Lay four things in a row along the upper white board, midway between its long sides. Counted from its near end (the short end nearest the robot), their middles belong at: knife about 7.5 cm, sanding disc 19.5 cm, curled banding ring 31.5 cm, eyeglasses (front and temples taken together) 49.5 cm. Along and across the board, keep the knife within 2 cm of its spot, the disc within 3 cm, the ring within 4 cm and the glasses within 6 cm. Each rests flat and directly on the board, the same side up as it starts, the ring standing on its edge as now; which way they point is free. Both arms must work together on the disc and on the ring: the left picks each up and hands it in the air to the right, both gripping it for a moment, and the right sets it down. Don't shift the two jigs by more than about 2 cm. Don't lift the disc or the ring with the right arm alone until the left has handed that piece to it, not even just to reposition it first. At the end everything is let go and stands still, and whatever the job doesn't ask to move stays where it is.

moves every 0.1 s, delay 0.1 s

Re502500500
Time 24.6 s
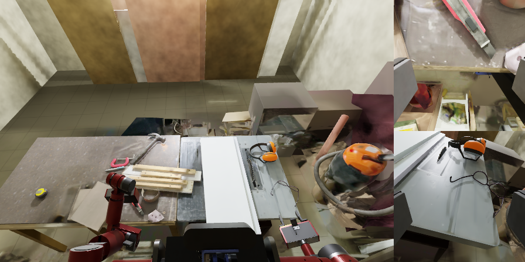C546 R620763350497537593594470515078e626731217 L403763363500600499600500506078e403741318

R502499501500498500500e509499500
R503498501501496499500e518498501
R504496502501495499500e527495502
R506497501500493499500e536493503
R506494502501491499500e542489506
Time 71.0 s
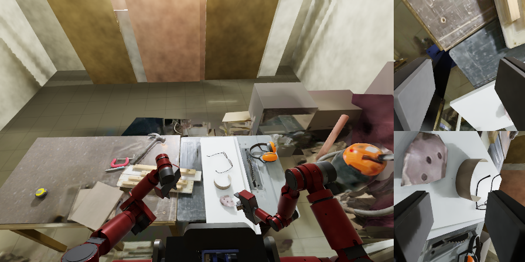C546 R556758373461562568469421553042e591651341 L465740370502600495553503585049e424713341

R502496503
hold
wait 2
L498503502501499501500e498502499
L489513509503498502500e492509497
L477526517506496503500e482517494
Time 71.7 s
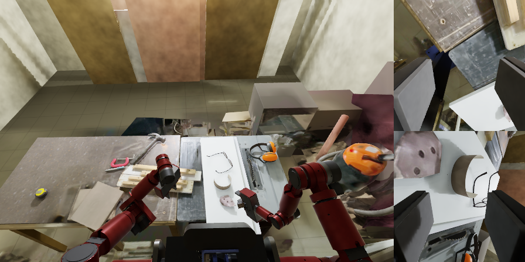C546 R557757373461561569469421553042e592649340 L463742372501600498552501585049e421716340

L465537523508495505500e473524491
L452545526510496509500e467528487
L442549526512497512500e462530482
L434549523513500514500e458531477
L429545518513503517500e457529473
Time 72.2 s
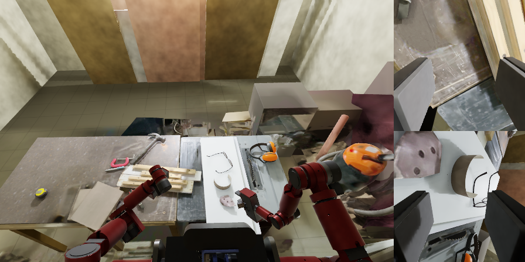C546 R557757373461561569469421553042e592649340 L437765386484597519549491587049e405728332

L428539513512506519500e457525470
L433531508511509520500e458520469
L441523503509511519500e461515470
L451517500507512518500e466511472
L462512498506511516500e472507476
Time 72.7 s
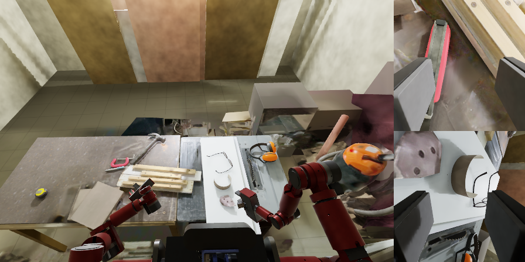C546 R557757373461561569469421553042e592649340 L404778391458580543566494574049e387738318

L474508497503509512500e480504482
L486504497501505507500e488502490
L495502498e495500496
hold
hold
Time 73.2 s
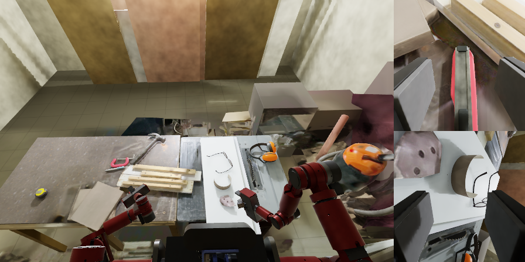C546 R557757373461561569469421553042e592649340 L397780390453573549573500568049e380739311

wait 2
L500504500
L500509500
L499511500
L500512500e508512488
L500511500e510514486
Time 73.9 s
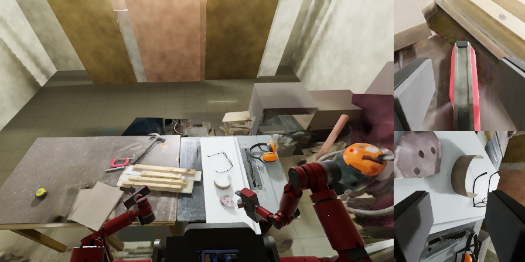C546 R557757373461561569469421553042e592649340 L397784390453573550573501568049e380741310

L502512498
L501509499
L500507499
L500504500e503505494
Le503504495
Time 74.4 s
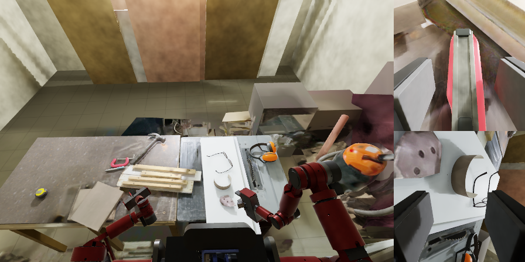C546 R557757373461561569469421553042e592649340 L397788390453573550573501568049e383744307

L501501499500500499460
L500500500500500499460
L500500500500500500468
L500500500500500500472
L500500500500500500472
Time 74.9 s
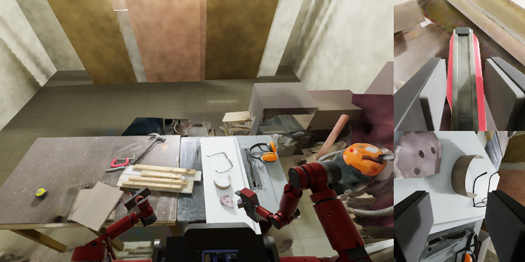C546 R557757373461561569469421553042e592649340 L397788390453573549573500569029e384744307

L500500500500500500472
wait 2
L500492500
L500483500
L502476500
L503472500
L512470498501502500490
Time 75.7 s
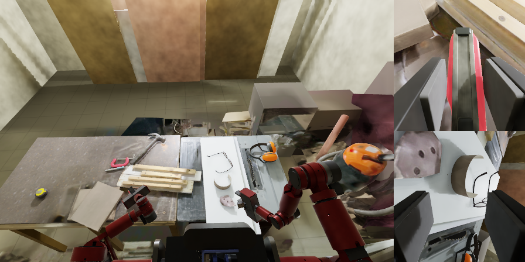C546 R557757373461561569469421553042e592649340 L398779389453574549573501569029e385744309

L520468496501504499490e516503506
L529466493500505499490e524505507
L535466490500505499490
L537465491501505499490
L536465492501505499490
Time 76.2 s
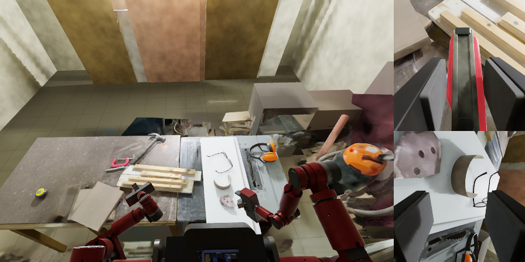C546 R557757373461561569469421553042e592649340 L412762385457573553578500563029e395744314

L535466492501505499490e539500511
L534467492501505500490e543500508
L527477493500504499490
L518484497
L509492499
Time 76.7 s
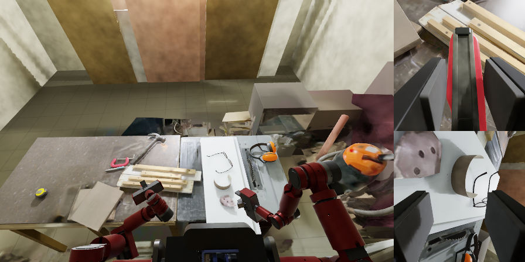C546 R557757373461561569469421553042e592649340 L426748381461573556582500557029e410743319

L503497500e509503497
Le506504495
hold
hold
hold
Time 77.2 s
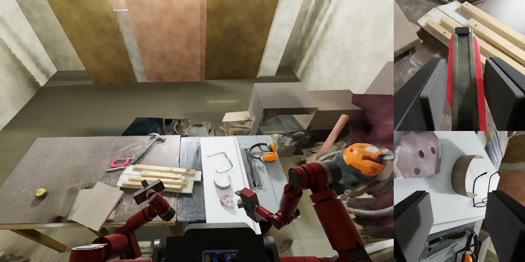C546 R557757373461561569469421553042e592649340 L427747381462573556583500556029e413743320

hold
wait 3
L503501501499502500490e500500500
L512505502497507501490e503501499
L523509504496512502490e507501498
L534514505494518502490e511502498
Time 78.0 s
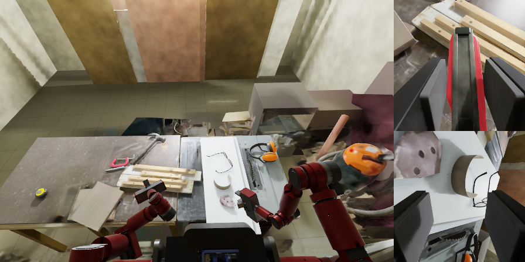C546 R557757373461561569469421553042e592649340 L432749383466575557588503548029e415743319

L545518504492523503490e514501497
L555520502491527503490e518501497
L564522499490531503490e521500497
L571523494490534502490e522500496
L576522489492536501490e523499495
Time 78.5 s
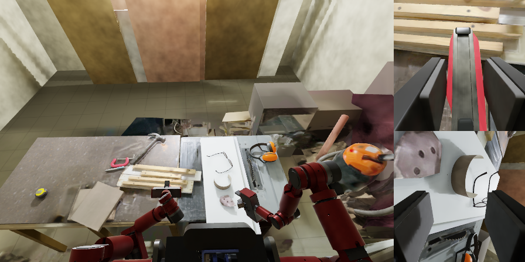C546 R557757373461561569469421553042e592649340 L464760384494584555599512492029e424743318

L580520483493537499490e524499494
L582518476494537498490e525498494
L582514471495537497490e525497494
L580509467497536495490e524496494
L577503464498534493490e523495494
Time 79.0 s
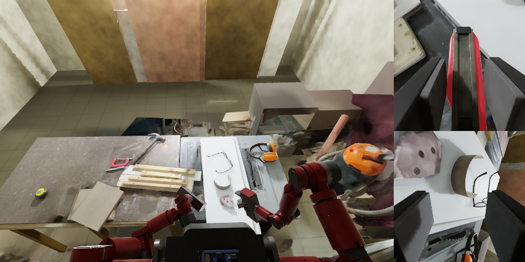C546 R557757373461561569469421553042e592649340 L508769371532587537569505428029e436742315

L571500462499532492490e522495494
L565495462501529491490e520495494
L558492464501525490490e518495494
L550491468501521491490e516495495
L541490472502517492490e514495496
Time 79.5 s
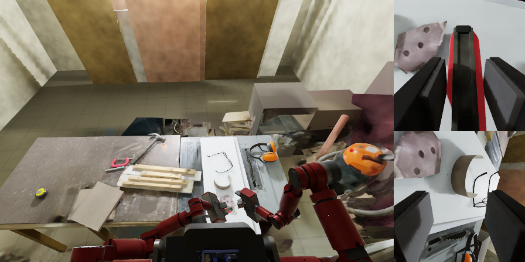C546 R557757373461561569469421553042e592649340 L542767353560579514524499403029e446739312

L532490477502514493490e511496496
L522492483501510494490e508497497
L513495491500505496490e504498498
L505499497e502499500
hold
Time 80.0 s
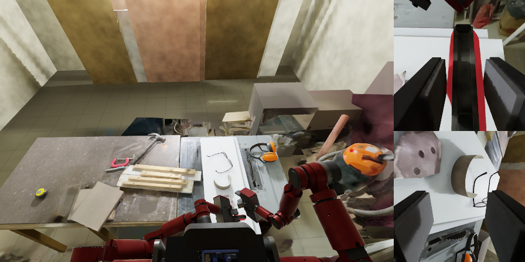C546 R557757373461561569469421553042e592649340 L552763346568573506508500400029e450738311

hold
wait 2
L500505500
L500511500
L499514500
L499515500e504506487
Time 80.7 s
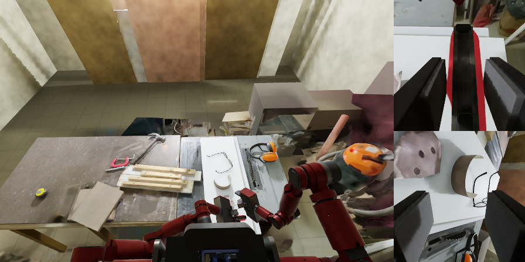C546 R557757373461561569469421553042e592649340 L553767346568573506508500400029e450739310

L499515500e505506485
L501513497
L500514499
L499515500
L499515500
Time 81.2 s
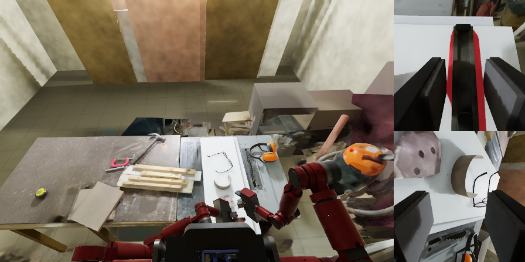C546 R557757373461561569469421553042e592649340 L553774346568573506508500400029e450741306

L499514500e504503490
L499512500e505503489
L501509498
L500505499
hold
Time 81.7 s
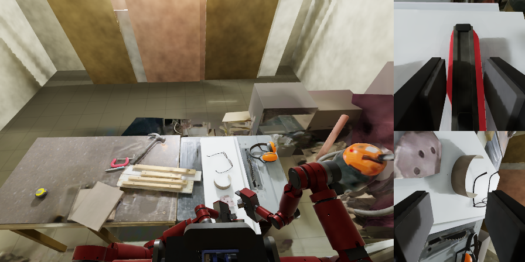C546 R557757373461561569469421553042e592649340 L552779346568573506509500400029e451742303

L500500500500500501514
L500500500500500501514
L500499500500500500509
hold
hold
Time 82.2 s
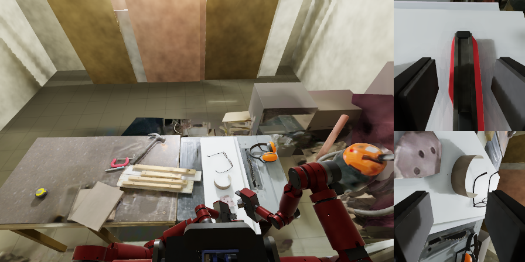C546 R557757373461561569469421553042e592649340 L552779346568573506509500400043e451742303

hold
L500491500
L500481500
L498470500
L496464500
L493456500
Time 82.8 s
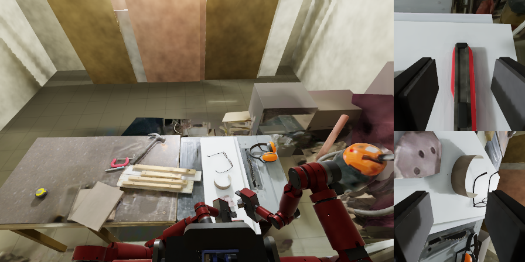C546 R557757373461561569469421553042e592649340 L551768345567574505509499400043e452740305

L490451500
L493461501
L496472501
L498486500
L500496500e497499504
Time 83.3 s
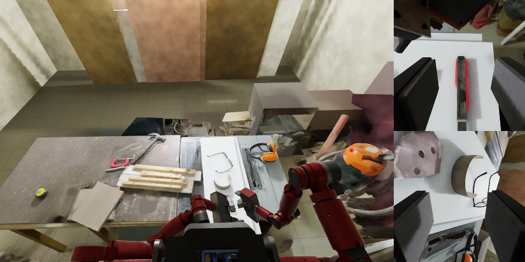C546 R557757373461561569469421553042e592649340 L547752345567574506508500400043e454737308

Le497500504
hold
hold
hold
hold
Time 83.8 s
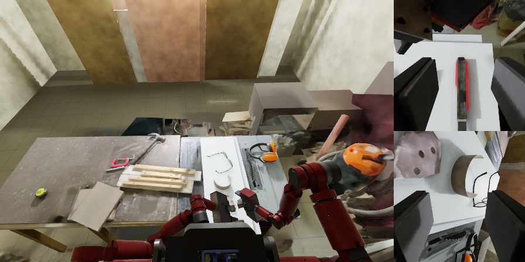C546 R557757373461561569469421553042e592649340 L547752345567574506509500400043e454737309

hold
hold
hold
hold
hold
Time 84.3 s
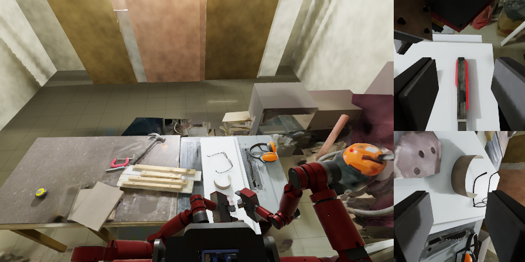C546 R557757373461561569469421553042e592649340 L547751345568574506509500400043e454737309

hold
hold
hold
hold
hold
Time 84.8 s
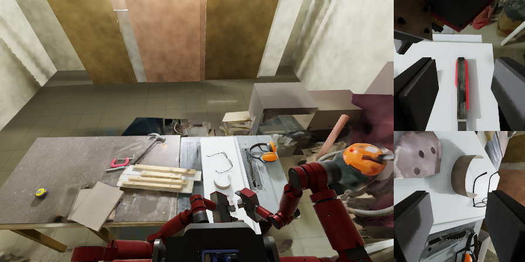C546 R557757373461561569469421553042e592649340 L547751345567574506509500400043e454737309

done
